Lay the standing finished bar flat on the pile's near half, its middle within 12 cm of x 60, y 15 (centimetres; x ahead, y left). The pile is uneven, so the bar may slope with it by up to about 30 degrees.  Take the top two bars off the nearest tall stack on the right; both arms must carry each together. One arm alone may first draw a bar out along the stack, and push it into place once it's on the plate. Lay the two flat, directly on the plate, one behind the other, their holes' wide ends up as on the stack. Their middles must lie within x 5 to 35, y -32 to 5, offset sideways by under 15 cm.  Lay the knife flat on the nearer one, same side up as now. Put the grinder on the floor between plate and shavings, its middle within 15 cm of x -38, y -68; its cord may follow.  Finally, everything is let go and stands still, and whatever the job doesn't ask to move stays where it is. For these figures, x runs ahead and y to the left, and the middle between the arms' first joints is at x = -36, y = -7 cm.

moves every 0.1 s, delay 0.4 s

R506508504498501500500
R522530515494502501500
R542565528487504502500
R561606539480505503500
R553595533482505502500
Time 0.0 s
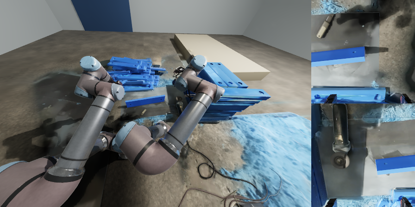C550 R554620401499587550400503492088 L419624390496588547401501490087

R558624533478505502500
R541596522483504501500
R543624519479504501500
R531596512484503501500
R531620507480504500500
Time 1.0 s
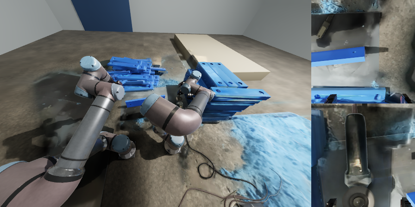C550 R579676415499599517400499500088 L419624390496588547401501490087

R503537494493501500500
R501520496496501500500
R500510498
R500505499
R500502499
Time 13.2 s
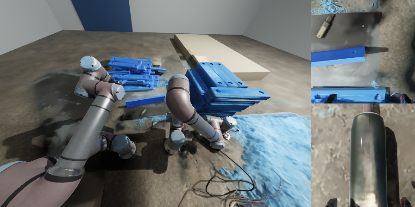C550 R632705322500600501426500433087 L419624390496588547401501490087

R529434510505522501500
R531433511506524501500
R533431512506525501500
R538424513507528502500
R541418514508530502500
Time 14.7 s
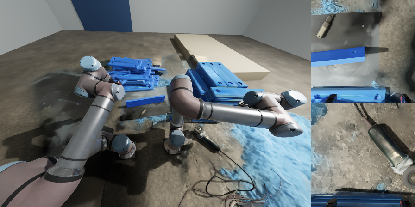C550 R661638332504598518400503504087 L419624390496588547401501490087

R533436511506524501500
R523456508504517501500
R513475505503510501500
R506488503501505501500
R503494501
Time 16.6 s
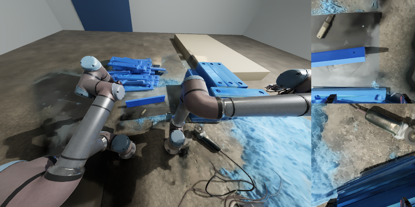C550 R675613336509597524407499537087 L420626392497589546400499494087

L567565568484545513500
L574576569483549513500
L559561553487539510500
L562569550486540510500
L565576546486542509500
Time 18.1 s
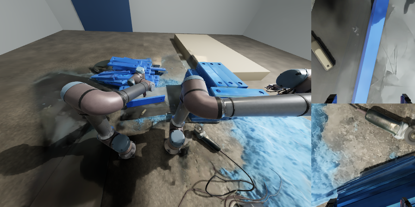C550 R675613336509597524407500537087 L473688432500600503465497594087

L504505501
L502502501
hold
hold
hold
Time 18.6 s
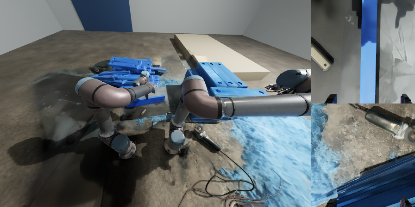C550 R675613336509597524407500537087 L478694433500600500475500597087

hold
hold
L500506499500500500477
L500512499500500500477
L500518499500500500477
L500521500
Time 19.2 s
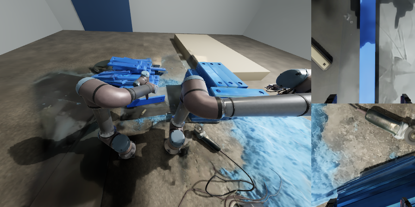C550 R675613336509597524407500537087 L478694433500600500476500597087

L500523500500500500485
L500524500
L500522500
L500519500
L500514500
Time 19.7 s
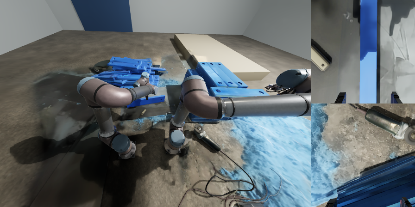C550 R675613336509597524407500537087 L478699433500600500476500597064

L500509500
L500505500500500500460
L500502500500500500460
L500501500500500500460
hold
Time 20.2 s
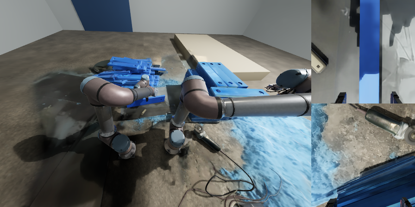C550 R675613336509597524407500537087 L478705433500600500476500597064

L500500500500500500460
L500499500500500500460
L500499500500500500473
L500499500500500500474
L500499500500500500473
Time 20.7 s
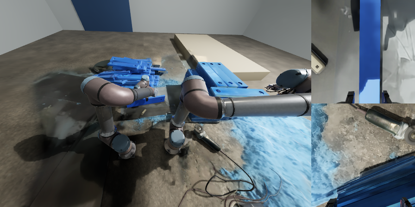C550 R675613336509597524407500537087 L478705433500600500476500597026

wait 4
L500488500
L500476501
L494465512506501501490
L489458523512501502490
L480455537519502503490
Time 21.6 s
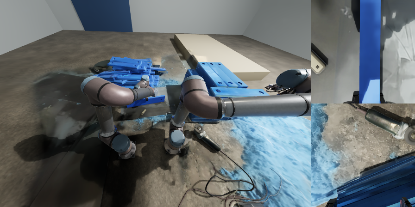C550 R675613336509597524407500537087 L478705433500600500476500597026

L474454548525503504490
L470453556530503505490
L467453560532503505490
L466453562533503505490
L465452562533503505490
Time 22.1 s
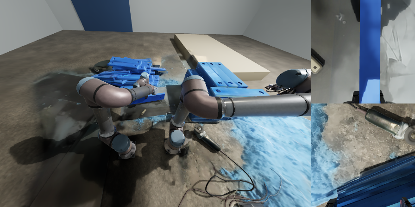C550 R675613336509597524407500537087 L475695438498600510477490597026

L465452563533503506490
L465452562534503506490
L465451562534503506490
L465453562534503506490
L465452562534503506490
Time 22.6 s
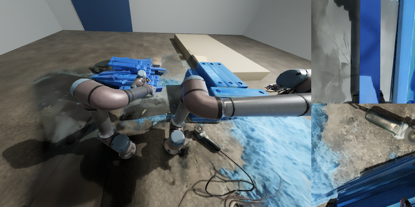C550 R675613336509597524407500537087 L465681456494591541482458589026

L464452561533503506490
L464452561533503506490
L464451561534503505490
L464450561534503505490
L464450561534503505490
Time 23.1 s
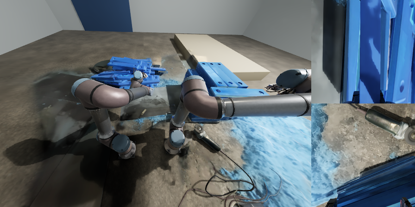C550 R675613336509597524407500537087 L456667475492571570489429570026

L472462546526502504490
L481473531518501503490
L489484517511501502490
L494491508506500501490
L497495504503500500490
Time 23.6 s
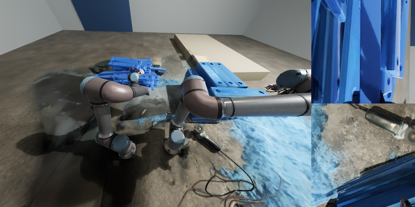C550 R675613336509597524407500537087 L445653494491543590495410543026

L498497502
L499498501
hold
hold
hold
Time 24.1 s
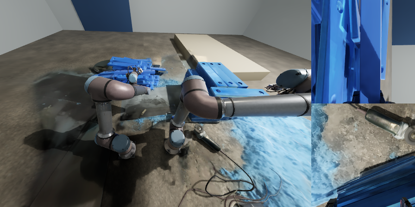C550 R675613336509597524407500537087 L443650498491535593497406535026

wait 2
L496514510
L485548532
L472583551
L468593554
L473576542
L481552527
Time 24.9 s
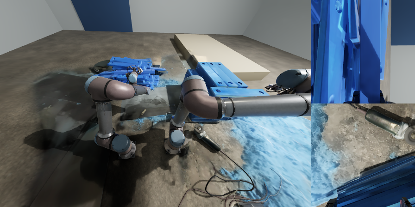C550 R675613336509597524407500537087 L442651499491535593496406534026

L489529514
L494514507
L497506503
L499502501
hold
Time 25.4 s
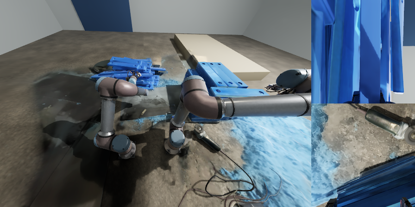C550 R675613336509597524407500537087 L435673512491535593496406535026

L501498499
L501498499
L501498499
L501501499
L501505500
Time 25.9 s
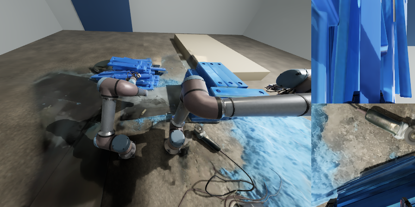C550 R675613336509597524407500537087 L434675513491535593497406534026

L500508501
L500512501
L500512501500500500515
L500509501500500500515
L500506501500500500515
L499504501500500500515
L499503501500500500515
L499504501
L499504500
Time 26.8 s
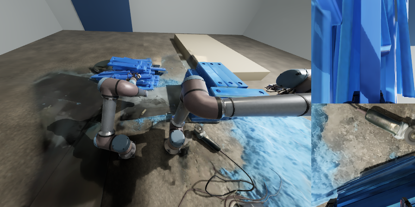C550 R675613336509597524407500537087 L434677513491534594497406534026

L499503500
hold
hold
hold
hold
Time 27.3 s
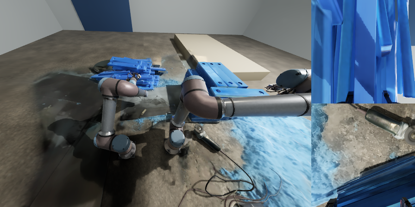C550 R675613336509597524407500537087 L434678513491534594497406534041

hold
L500503500
L500506500
L501507496
L501508492
L502506487
L503504483
L503501480
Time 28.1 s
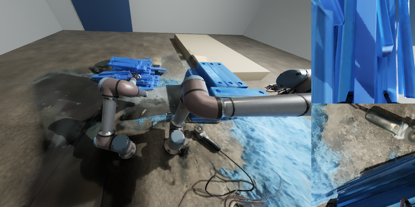C550 R675613336509597524407500537087 L434679513491534594497406534041

L503498479
L504495478
L505492478
L506489478
L507488480
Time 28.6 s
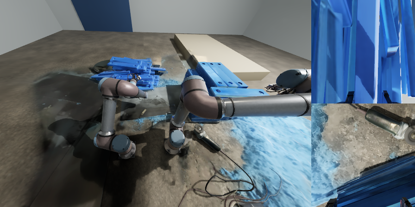C550 R675613336509597524407500537087 L434681509491535593497406534041

L515477469500502500500
L523465458500504500500
L538455452501510500506
L551450449501516499506
L561448450502520499506
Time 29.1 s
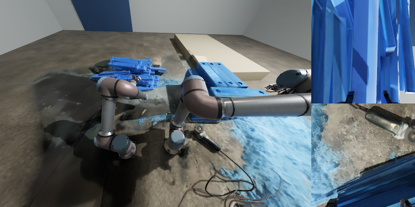C550 R675613336509597524407500537087 L435678502491534594497406534041

L550460462501517499506
L553459462502519499500
L555458462502520499500
L562454459502523499500
L567450455502525498500
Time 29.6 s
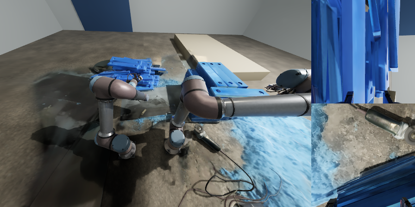C550 R675613336509597524407500537087 L448664489504533594501406533047

L553461464501519499500
L554460463501520499500
L556459462502520499500
L562455458502523499500
L567451455502525498500
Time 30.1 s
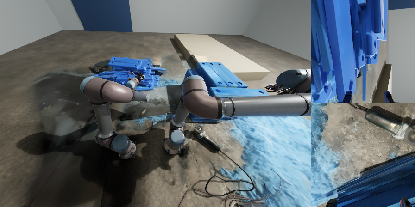C550 R675613336509597524407500537087 L465651477525531592506405530047

L552461464502520499500
L554460463502520499500
L555458461502521499500
L562454458502523499500
L567449454502524498500
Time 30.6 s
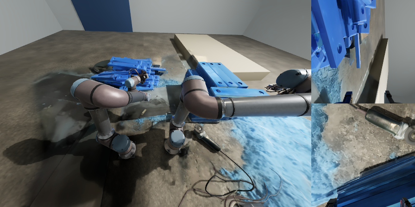C550 R675613336509597524407500537087 L482638466545529585511404526047

L552460464501519499500
L554459463502520498500
L555457462502521499500
L561453458502523498500
L566449454502525498500
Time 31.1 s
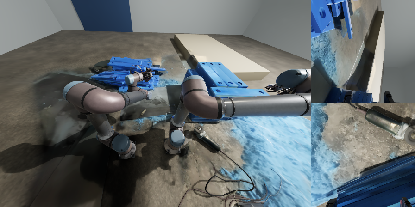C550 R675613336509597524407500537087 L500625454563526573515404522047

L552460463502519499500
L553458462502520499500
L555457461502520499500
L561453457502523499500
L565449453502525498500
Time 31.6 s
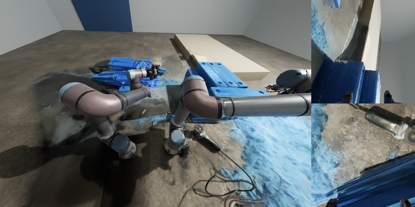C550 R675613336509597524407500537087 L517612443578524558518403516047

L551460463502519499500
L552458462502520499500
L538471473501514499500
L527480481500510499500
L516489488500506500500
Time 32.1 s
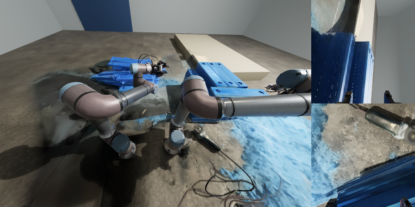C550 R675613336509597524407500537087 L534599431589522540520402510047

L509495494500503500500
L505498496
L503499498
L502500499
hold
